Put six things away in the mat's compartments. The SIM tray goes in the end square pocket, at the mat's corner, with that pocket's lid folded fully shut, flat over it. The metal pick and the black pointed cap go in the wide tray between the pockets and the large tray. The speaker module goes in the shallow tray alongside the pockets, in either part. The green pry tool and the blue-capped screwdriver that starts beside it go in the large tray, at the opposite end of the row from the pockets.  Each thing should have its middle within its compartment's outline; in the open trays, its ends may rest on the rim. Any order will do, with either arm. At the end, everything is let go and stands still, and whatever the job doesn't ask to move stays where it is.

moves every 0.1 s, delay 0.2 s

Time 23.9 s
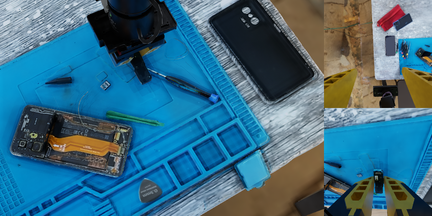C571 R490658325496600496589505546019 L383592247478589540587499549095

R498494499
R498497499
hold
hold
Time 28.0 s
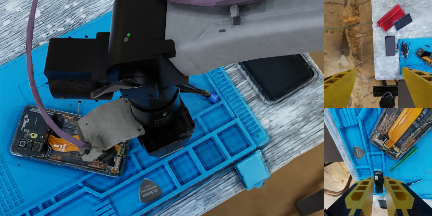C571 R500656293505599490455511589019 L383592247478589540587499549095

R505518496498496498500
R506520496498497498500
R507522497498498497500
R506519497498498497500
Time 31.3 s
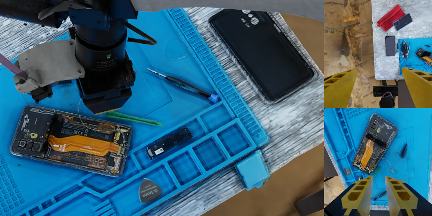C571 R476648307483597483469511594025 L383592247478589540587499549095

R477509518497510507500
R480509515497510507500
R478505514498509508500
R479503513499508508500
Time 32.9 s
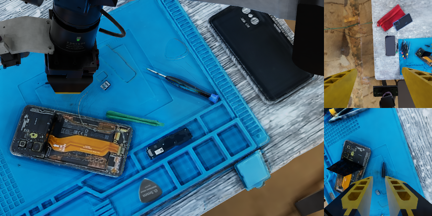C571 R465658315471594480483516597025 L383592247478589540587499549095

R495498506501503502500
R496499505501502502500
R497499504
R498499503
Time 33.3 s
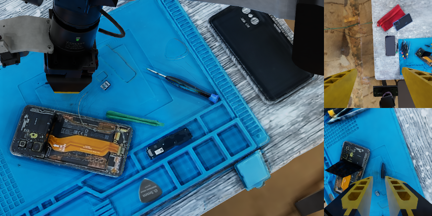C571 R464658316470593480484515598025 L383592247478589540587499549095

hold
hold
hold
hold
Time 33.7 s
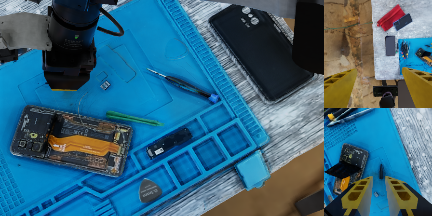C571 R463658316468593481485515598025 L383592247478589540587499549095

R501506502
R501511503501498500500
R500514502
R499514502
R497513502
R498513501
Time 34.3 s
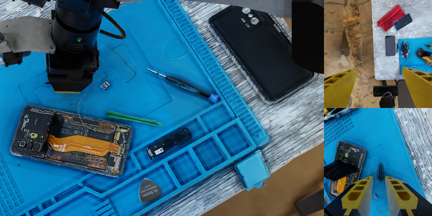C571 R464662317469593481485515598025 L383592247478589540587499549095

R497508501
R498506501
R499506501501498500495
R500506500500498499495
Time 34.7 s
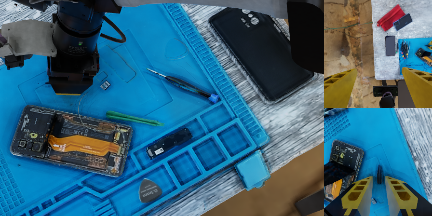C571 R463663317468593481485515598025 L383592247478589540587499549095

R501506500500498499492
R501505500500499499492
R501505499500499499492
R501505497500499499494
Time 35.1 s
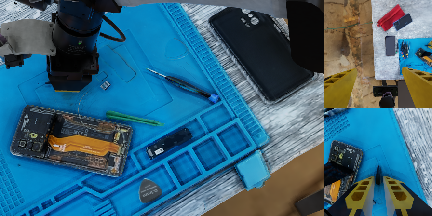C571 R463664318467593481484514598015 L383592247478589540587499549095

R502495497500499498495
R503485498
R503476498500500498495
R503468497500500499495
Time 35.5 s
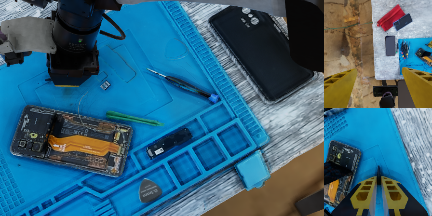C571 R463664318468593481484514598009 L383592247478589540587499549095

R501469498500500501495
R501477498500500501506
R502486498
R501487498
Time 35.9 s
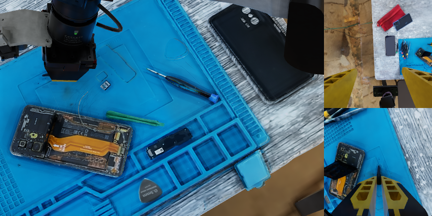C571 R463659318470593481484515598009 L383592247478589540587499549095

R499487499
R498486499
R497487499501500503500
R497487499501500503500
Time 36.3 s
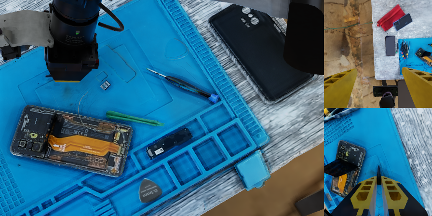C571 R464659318471594480484516597009 L383592247478589540587499549095

R497487499501500503500
R497488499501500503500
R497488499501500503500
R497488499501500503500
R497489500
R498493500
R499498501
R500502501
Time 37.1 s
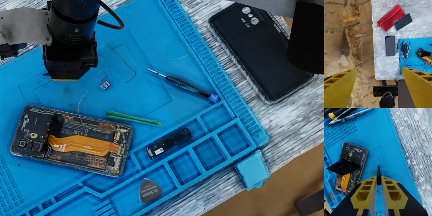C571 R464655318469593481483515598009 L383592247478589540587499549095

R501504501
R501504500
R502504500
R502504500
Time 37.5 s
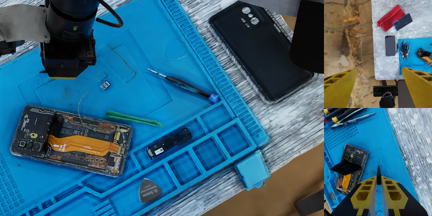C571 R463655318468593481483514598009 L383592247478589540587499549095

R502504500
R501502500
hold
hold
R506496497501498499500
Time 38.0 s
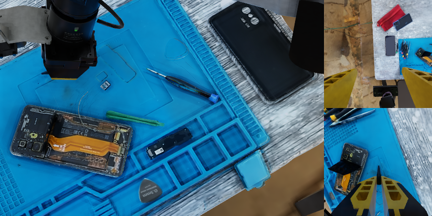C571 R464656318469593481483514598009 L383592247478589540587499549095

R512490495502496499500
R523486488504493499500
R530481482505491500500
R523481484505492502500
R519484482505492503500
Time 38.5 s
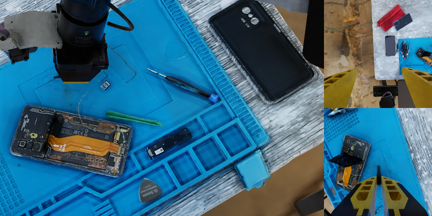C571 R472655315475595481481514597009 L383592247478589540587499549095

R520492480505492503500
R527499478505492500500
R525498472505492500500
R519496469505492501500
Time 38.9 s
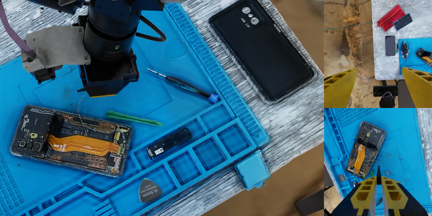C571 R481651307476596483473510596009 L383592247478589540587499549095

R516496468505493501500
R513500465505493501500
R511503463505494500500
R509505463504495499500
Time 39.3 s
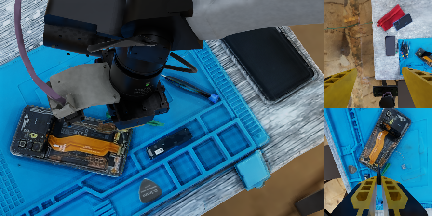C571 R488650296478596485464506593009 L383592247478589540587499549095

R505507463504495499500
R502509465504495499500
R501510468504495499500
R500510478504497498500
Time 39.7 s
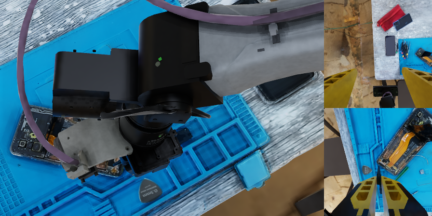C571 R491652282480597487456502590009 L383592247478589540587499549095

R500516486503498498500
R499521493503499497500
R499525495503499497500
R501529494502499495500
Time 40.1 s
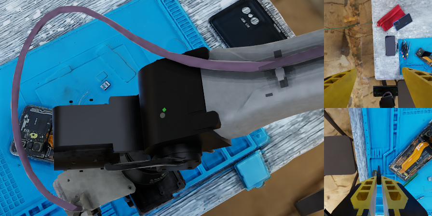C571 R490652275478597489451499587009 L383592247478589540587499549095

R502528496502499495500
R503526498501500495500
R503525500501501496500
R502525500501501496500
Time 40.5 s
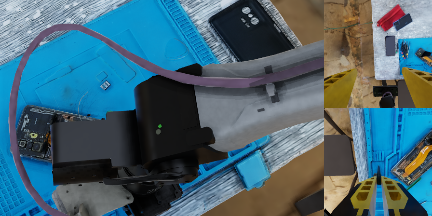C571 R490655274479597490450498586009 L383592247478589540587499549095

R502526500501501496500
R502527500501500496500
R503524500501500496500
R503521500501500495500
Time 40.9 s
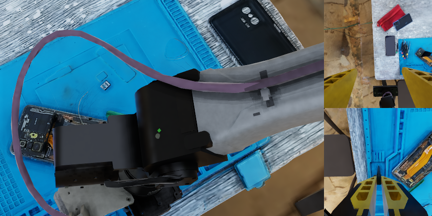C571 R490658274479597490450498587009 L383592247478589540587499549095

R503518500501500496500
R503518500501500496500
R503517500501500496500
R503517500501500495514
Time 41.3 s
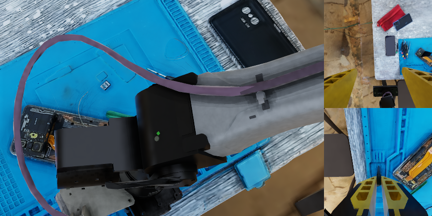C571 R490659274479597490450498587009 L383592247478589540587499549095

R504515500501500496509
R502509500
hold
hold
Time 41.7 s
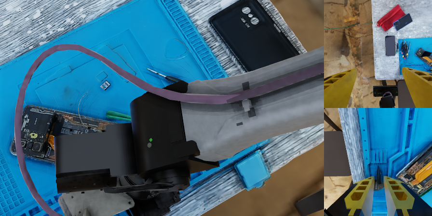C571 R491663274483598491450499586018 L383592247478589540587499549095

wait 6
R500489501500501500500
R500478501
R503471507500509501500
R504466513501516502500
R510466524501522503504
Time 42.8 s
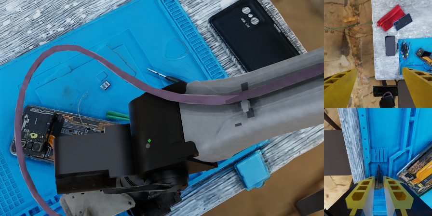C571 R491662274484598492451499587018 L383592247478589540587499549095

R513466532501525504500
R518472541501526504506
R520479547501527504500
R515486535501520503500
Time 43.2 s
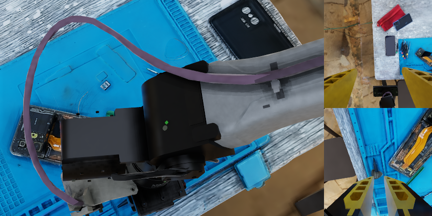C571 R494654280480598496471498596023 L383592247478589540587499549095

R512488534501519505500
R511489536501519506500
R510489531501516506500
R510489537501518507505
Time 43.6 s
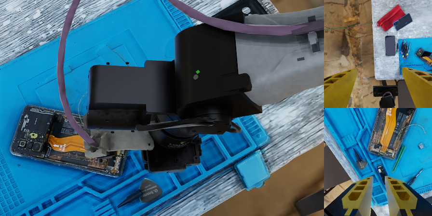C571 R501653291480598501491497600024 L383592247478589540587499549095

R510491539501519509505
R509493532501516507500
R507495532501517508500
R503495529501516509500
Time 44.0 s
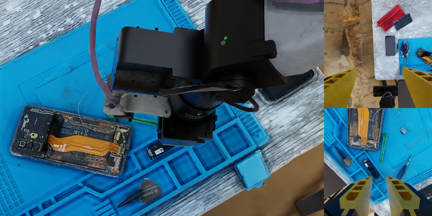C571 R506653302479598505509497600029 L383592247478589540587499549095

R505497526501515508500
R504497525501516509500
R501497521501515509500
R500497518501514509500
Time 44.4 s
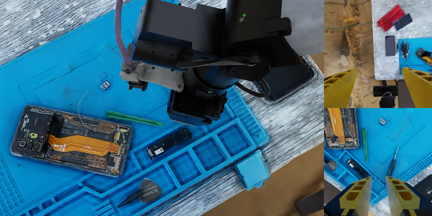C571 R509656308477597509524497597029 L383592247478589540587499549095

R498496516502512508500
R497494514502509508500
R497494512502508507500
R497495511502507507500
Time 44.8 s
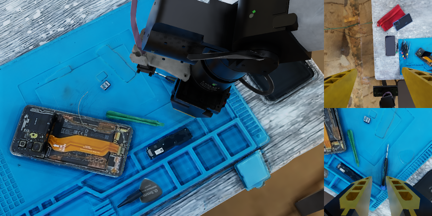C571 R510658311475596511534498594029 L383592247478589540587499549095

R498497511502507506500
R499498511502507506500
R498496510502506506500
R497494509502504505500
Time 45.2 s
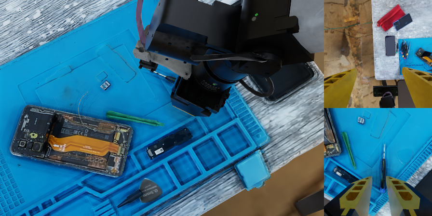C571 R511660312473596513539499592029 L383592247478589540587499549095

R496492508502503505500
R497491508502502504500
R498491508502502504500
R498491507502502504500
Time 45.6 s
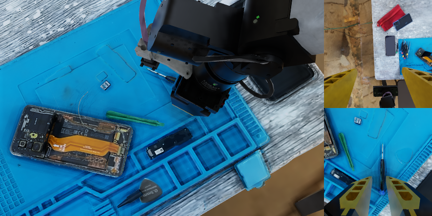C571 R510661313472595513541499591029 L383592247478589540587499549095

R498492506501502503500
R499494503
R499498502
hold
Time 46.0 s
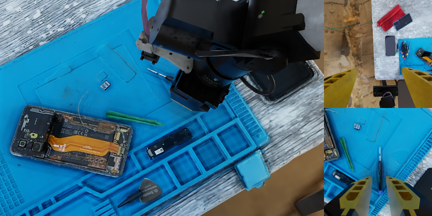C571 R510659314470594515542499591029 L383592247478589540587499549095

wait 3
R498504502
R496509504
R496514503
R498519501
R500523499
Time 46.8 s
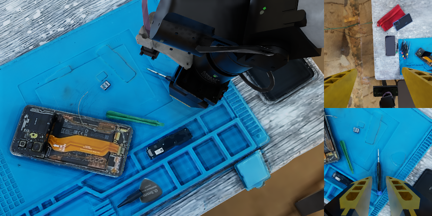C571 R509658316468593516544500590029 L383592247478589540587499549095

R503524499
R502519499
R502515499
R502512498500499498495
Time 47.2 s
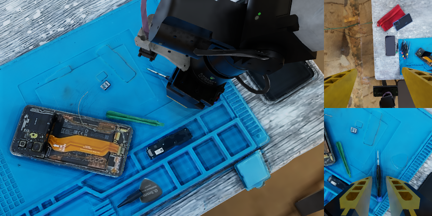C571 R508662316468593516544500590029 L383592247478589540587499549095

R503513498500499498495
R504513498499499497492
R503511498499499497492
R502509498499499497492
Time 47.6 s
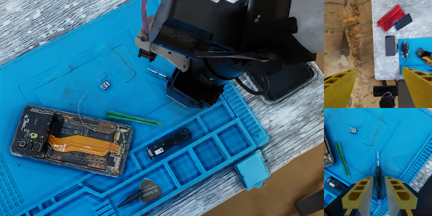C571 R508663316467593516544500590022 L383592247478589540587499549095

R501506498500499498492
R501494498500499499493
R501485498499499499495
R502476499499499499495
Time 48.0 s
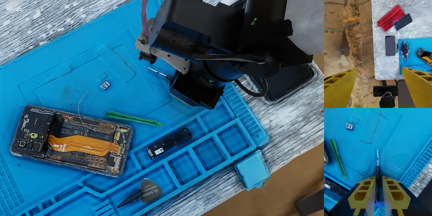C571 R509664316469594516544499590010 L383592247478589540587499549095

R501468498499499499495
R500471498499499501495
R498475498500499502506
R499482498
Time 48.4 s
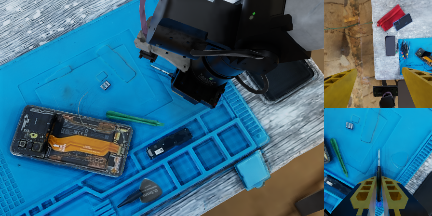C571 R509661316471595516544498590009 L383592247478589540587499549095

R498485498
R497484499
R496484499500499503500
R496485499500499503500
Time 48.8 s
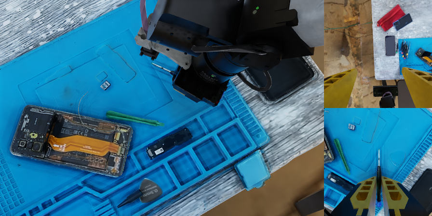C571 R510660316472595515544498590009 L383592247478589540587499549095

R496489499
R498496499
R500500499
hold
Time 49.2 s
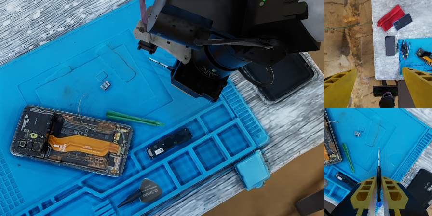C571 R509656316469594516543499590009 L383592247478589540587499549095

hold
hold
hold
R498496497500497500500
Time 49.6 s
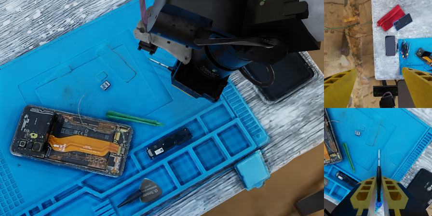C571 R509656316470594515543499590009 L383592247478589540587499549095

R496491493500493500500
R490488482501487499500
R485486471501481498500
R481489461501479498500
R481495459501480497500
